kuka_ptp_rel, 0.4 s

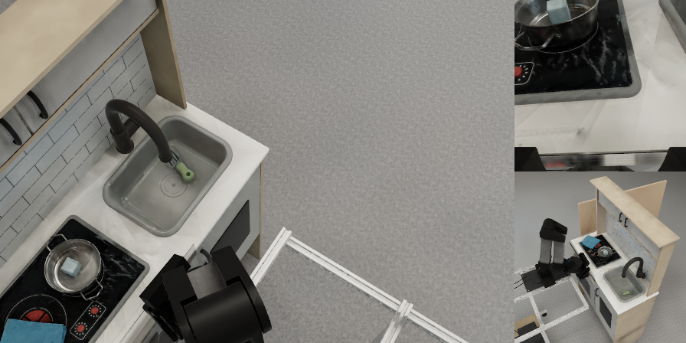R joints -32 104 4 59 -28 -15, 245 -68 -58, 81 6 -58, -1 -99 -11, 37. Camera -36 49 985, 26 -39 -88, -84 -55 0

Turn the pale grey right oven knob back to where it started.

PTP_REL {A1 0.27, A2 -0.82, A3 0.20, A4 -1.30, A5 0.27, A6 -0.08}
GRIP(57.6)
